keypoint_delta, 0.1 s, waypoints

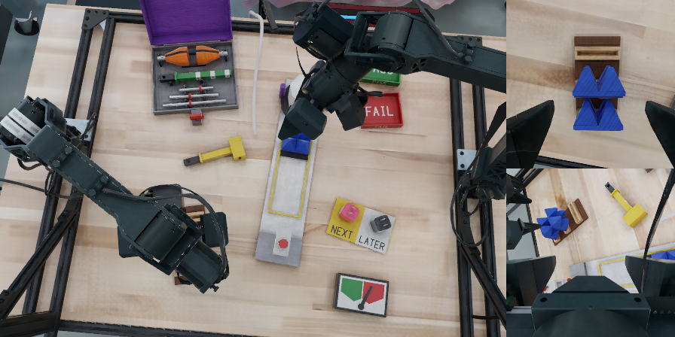R 69 725 284, -56 77 -32, 32 56 77, 79. L -136 826 92, -3 99 12, 99 1 12, 79. Camera 964, 0 97 26, 100 0 0

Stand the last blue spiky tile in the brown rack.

R499500499499499498504504504 L502501499505499499496499498
